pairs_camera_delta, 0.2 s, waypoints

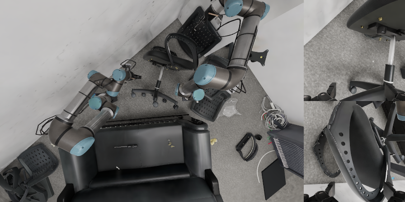R 320 -547 848, -47 22 85, -46 76 -46, 87. L -152 -219 995, 19 -17 97, 97 17 -16, 87. Camera 1529, 5 11 -99

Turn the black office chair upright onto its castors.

R: position x=-8 y=-7 z=+5 rotation rx=-1.7 ry=-0.7 rz=-3.3 | L: position x=+17 y=+2 z=+16 rotation rx=-0.2 ry=+0.1 rz=+0.1
